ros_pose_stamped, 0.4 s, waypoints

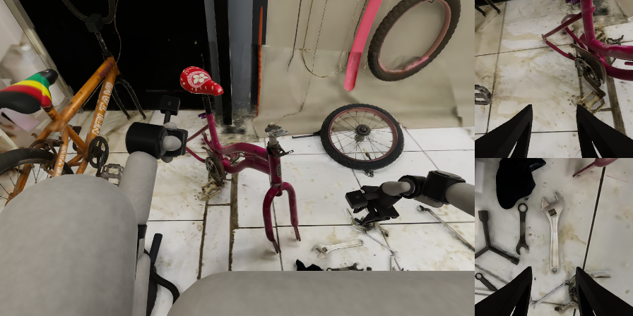R 432 -294 223, -5 31 -95, 99 17 0, 39. L 568 266 431, 74 10 -66, -3 -98 -19, 39. Base. Camera 65 62 882, 69 3 -73, 1 -100 -3
right_pose: {position: {x: 0.4319, y: -0.2940, z: 0.2227}, orientation: {x: -0.637, y: -0.755, z: -0.102, w: 0.120}}
right_gripper: {position: 0.0392}
left_pose: {position: {x: 0.5676, y: 0.2664, z: 0.4310}, orientation: {x: -0.910, y: 0.054, z: -0.402, w: 0.080}}
left_gripper: {position: 0.0391}
base: {forward: 0.0000, left: 0.0000, turn_left: 0.000}

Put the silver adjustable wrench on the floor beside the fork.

right_pose: {position: {x: 0.4319, y: -0.2940, z: 0.1390}, orientation: {x: -0.637, y: -0.755, z: -0.102, w: 0.120}}
right_gripper: {position: 0.0398}
left_pose: {position: {x: 0.5676, y: 0.2664, z: 0.3473}, orientation: {x: -0.910, y: 0.054, z: -0.403, w: 0.080}}
left_gripper: {position: 0.0403}
